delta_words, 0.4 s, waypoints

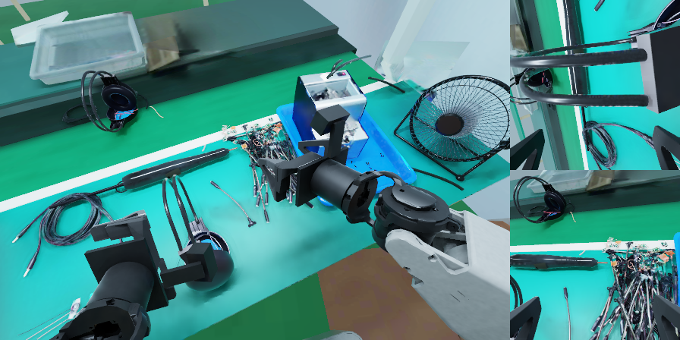R 50 330 250, -58 36 73, 82 21 54, 89. L -171 365 110, -18 64 75, 16 77 -61, 89. Camera 504, 0 83 55, 100 1 0

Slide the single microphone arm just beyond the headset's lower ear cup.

R left 38 down 19 near 12 tipnear 3 ccw 6 tipright 5 L left 3 up 1 away 1 close 1
